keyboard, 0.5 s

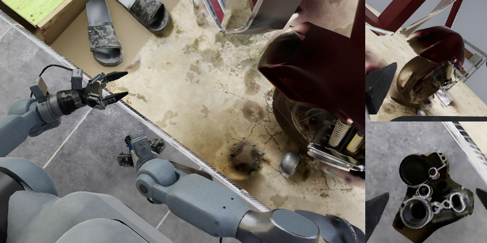R -139 1299 175, -25 89 39, 91 8 40, 101. L -146 1077 316, 95 -14 28, 11 -66 -74, 101. Camera 1499, 0 98 19, 100 0 0

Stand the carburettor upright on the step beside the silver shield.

R> d7 r23 s10 L> a7 f20 w13 i1 e1 j2 x40
